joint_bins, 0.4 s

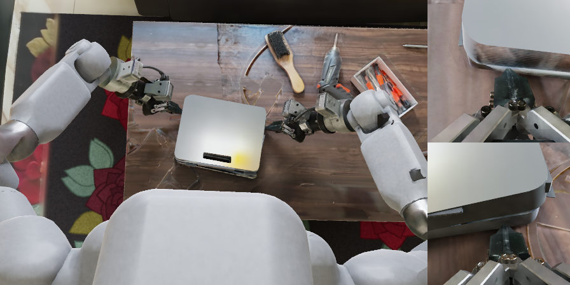R joints -50 55 -5 66 2 2 -61, 350 -123 13, -3 70 -71, 98 -11 -16, 0. L joints 27 -58 35 -55 -14 -10 61, 376 96 16, -18 -69 -71, -98 9 16, 0. Camera 82 -4 1353, 16 1 -99, 6 -100 0

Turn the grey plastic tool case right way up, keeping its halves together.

129 122 131 142 132 116 123 0 125 135 126 114 125 139 132 0
